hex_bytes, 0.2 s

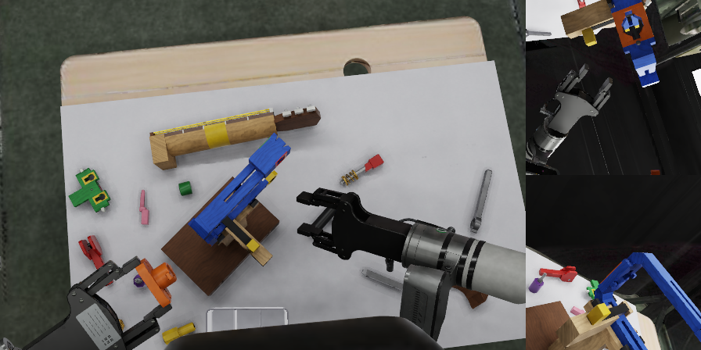R 62 774 97, -85 43 32, -4 -64 76, 43. L -127 636 0, 81 6 59, -55 -29 78, 51. Camera 1018, 0 98 19, 100 0 0

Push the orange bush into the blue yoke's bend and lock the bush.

75979486581E6F594A535800800800800800800D6E
